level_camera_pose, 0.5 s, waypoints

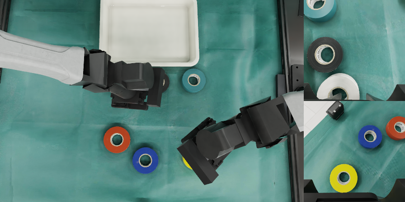R 159 704 13, -39 88 -27, -60 -2 80, 47. L -40 776 151, 41 91 -6, -13 -1 -99, 47. Camera 797, 4 98 17, 100 -4 0
R540676253461588473440498580047 L490694288541591494487499401047

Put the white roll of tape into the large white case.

R539678253461588473440498580046 L490694288541591494487500401003
